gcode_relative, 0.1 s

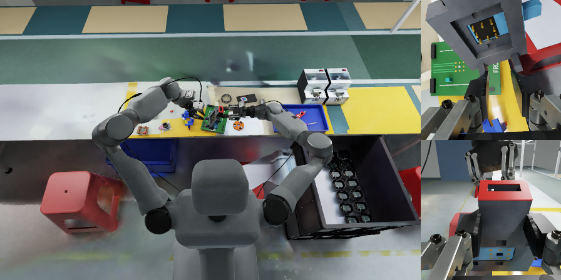R 553 -32 242, 0 100 -1, 100 0 0, 40. L 549 52 206, 7 -47 -88, -96 20 -19, 23. Camera -160 26 1257, 47 -1 -88, -2 -100 0

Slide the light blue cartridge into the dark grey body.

T1 G91 G1 X0.9 Y-0.6 Z0.7 A0.0 B0.0 C0.0 S26.7
T2 G91 G1 X0.9 Y-0.2 Z-1.7 A1.1 B2.3 C2.7 S22.7
